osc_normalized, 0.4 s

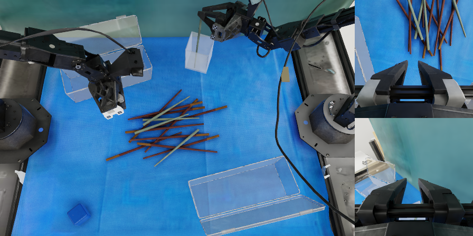R 292 -94 200, 55 83 -7, 80 -55 -23, 18. L 43 141 115, -4 -31 -95, -97 -22 11, 18. Camera -316 4 798, 42 -2 -91, -2 -100 1

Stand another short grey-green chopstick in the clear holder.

[-0.125, -0.226, 0.159, -0.056, -0.005, -0.004, 0.36, 0.181, -0.588, -0.209, 0.290, 0.019, 0.258, 0.37]
